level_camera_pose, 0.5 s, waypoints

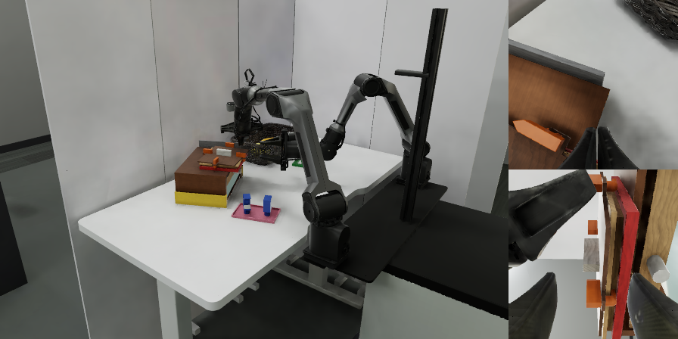R 33 491 1351, -100 0 2, 0 100 0, 45. L -45 477 1404, -7 85 53, 99 -2 16, 0. Camera 636, 0 38 92, 100 -1 0
R508623588400500502500600500045 L489619601493585553599498516000

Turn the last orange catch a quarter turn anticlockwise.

R508623588400500502500600500046 L484621601491584553599499517000
